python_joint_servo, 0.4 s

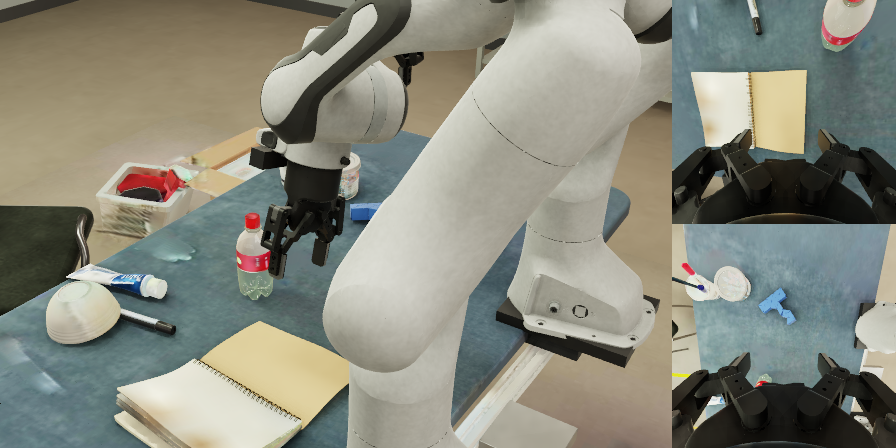R joints 0 -41 0 -153 -1 113 45, 333 -248 314, 1 -2 -100, -100 -1 -1, 85. L joints 13 -30 -60 -161 -19 134 -66, 271 61 146, 3 26 -97, -10 -96 -26, 85. Camera -326 865 797, 48 -72 -50, -83 -55 0
right.servo_j([0.000, -0.707, 0.008, -2.674, -0.012, 1.973, 0.791])
right.gripper.move(0.085)
left.servo_j([0.228, -0.520, -1.053, -2.805, -0.331, 2.339, -1.159])
left.gripper.move(0.085)

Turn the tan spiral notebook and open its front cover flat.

finish()
